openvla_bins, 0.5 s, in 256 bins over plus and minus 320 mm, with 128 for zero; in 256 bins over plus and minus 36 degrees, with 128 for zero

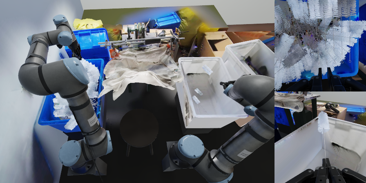R 632 -59 1114, -49 -28 83, 82 -48 32, 4. L -433 -253 1129, 6 54 84, 1 -84 54, 15. Camera 994, -1 -55 -83

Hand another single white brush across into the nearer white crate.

128 128 128 128 128 128 0 108 139 137 127 120 125 44
